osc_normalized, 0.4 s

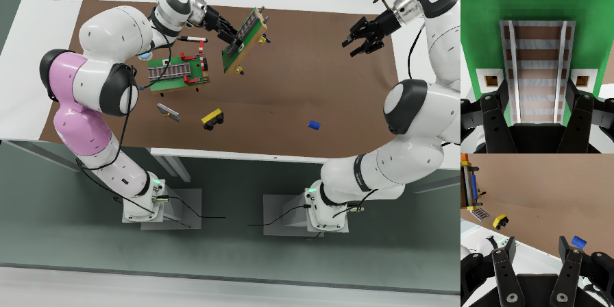R 474 -391 266, -21 64 -74, -17 -77 -61, 57. L 534 14 223, -10 -82 -56, 92 15 -37, 67. Camera -195 18 1042, 30 1 -95, 5 -100 1

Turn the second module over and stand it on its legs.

[-0.049, -0.143, -0.002, -0.100, -0.044, 0.016, -0.33, -0.010, -0.056, -0.150, 0.429, -0.071, -0.044, 0.40]
